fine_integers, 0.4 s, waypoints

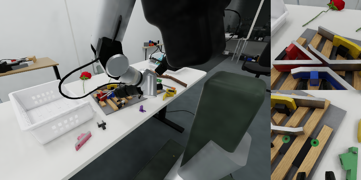R 240 -234 84, 58 23 -78, 37 -93 0, 27. L 263 114 70, 88 20 -42, 22 -97 0, 20. Camera -295 509 447, 62 -62 -48, -70 -71 0
23959,-23369,8381,-28048,-5458,-9781,2710,26322,11427,7005,-25344,-2892,-16183,1975

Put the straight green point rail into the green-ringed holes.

22501,-30808,5768,-29136,-2246,-10129,2768,26306,11419,7016,-25361,-2903,-16178,1915
